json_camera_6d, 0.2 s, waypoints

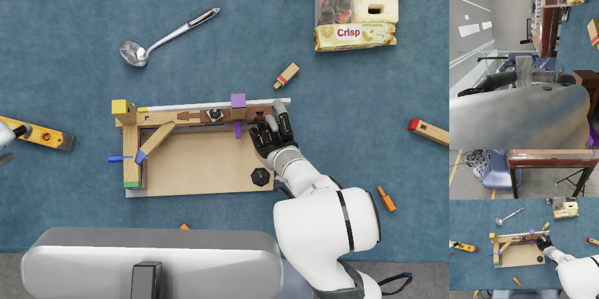R 105 -94 980, -4 -99 16, -1 17 99, 22, tips 4 99 116, -9 120 146, -17 78 93, -35 75 87, -51 83 81. L -408 -7 934, 28 16 95, 65 -76 -7, 40, tips -1 87 125, 19 123 151, 18 81 75, 34 84 74, 51 87 68. Camera 1136, 0 -15 -99
{"right": {"position": [0.105, -0.094, 0.980], "rotation": [0.999, -0.037, 0.019, -0.012, 0.165, 0.986], "gripper": 0.022, "thumb": [0.004, 0.099, 0.116], "index": [-0.009, 0.120, 0.146], "middle": [-0.017, 0.078, 0.093], "ring": [-0.035, 0.075, 0.087], "little": [-0.051, 0.083, 0.081]}, "left": {"position": [-0.408, -0.007, 0.934], "rotation": [-0.709, -0.629, 0.317, 0.645, -0.761, -0.067], "gripper": 0.040, "thumb": [-0.001, 0.087, 0.125], "index": [0.019, 0.123, 0.151], "middle": [0.018, 0.081, 0.075], "ring": [0.034, 0.084, 0.074], "little": [0.051, 0.087, 0.068]}}

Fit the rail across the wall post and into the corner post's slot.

{"right": {"position": [0.100, -0.096, 0.979], "rotation": [0.999, -0.027, 0.019, -0.014, 0.160, 0.987], "gripper": 0.000, "thumb": [0.004, 0.099, 0.116], "index": [-0.009, 0.120, 0.146], "middle": [-0.017, 0.078, 0.093], "ring": [-0.035, 0.075, 0.087], "little": [-0.051, 0.083, 0.081]}, "left": {"position": [-0.408, -0.007, 0.934], "rotation": [-0.709, -0.629, 0.318, 0.645, -0.761, -0.067], "gripper": 0.043, "thumb": [-0.001, 0.087, 0.124], "index": [0.019, 0.122, 0.151], "middle": [0.018, 0.080, 0.075], "ring": [0.034, 0.084, 0.073], "little": [0.051, 0.087, 0.068]}}
